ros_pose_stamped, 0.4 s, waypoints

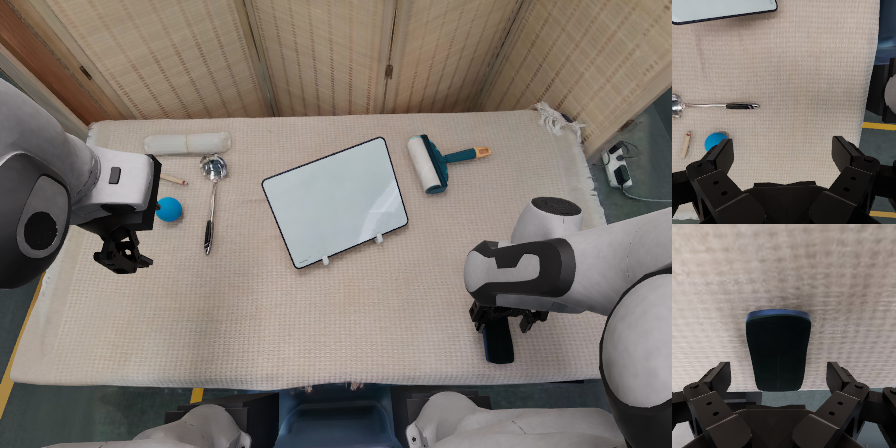R 188 -380 40, -47 2 -88, -5 -100 1, 85. L 337 252 323, 3 0 -100, -100 1 -3, 85. Camera 118 -49 845, 38 1 -92, -5 -100 -3
right_pose: {position: {x: 0.1883, y: -0.3804, z: 0.0396}, orientation: {x: -0.970, y: 0.027, z: 0.240, w: 0.002}}
right_gripper: {position: 0.0849}
left_pose: {position: {x: 0.3370, y: 0.2518, z: 0.3232}, orientation: {x: -0.704, y: 0.710, z: -0.010, w: 0.012}}
left_gripper: {position: 0.0849}

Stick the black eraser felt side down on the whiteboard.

right_pose: {position: {x: 0.1785, y: -0.3796, z: 0.0223}, orientation: {x: -0.969, y: 0.027, z: 0.246, w: 0.009}}
